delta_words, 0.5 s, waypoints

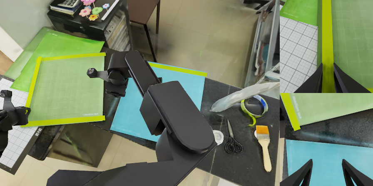R -116 616 318, -18 98 3, 16 0 99, 54. L -513 689 265, -4 79 61, 100 1 5, 18. Camera 721, -4 90 44, 100 5 0

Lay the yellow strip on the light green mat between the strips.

R right 0 tipaway 0 open 1 L right 2 down 5 near 1 tipnear 1 close 12
